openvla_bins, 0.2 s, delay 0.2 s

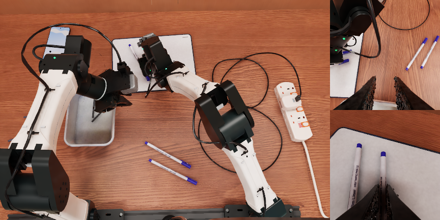R -60 -192 1022, -31 -40 86, 91 -40 14, 8. L -102 -31 790, 64 22 73, 10 92 -37, 23. Camera 905, 0 -35 -93

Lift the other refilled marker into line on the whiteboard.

128 128 128 128 128 128 78 128 128 128 128 128 128 66
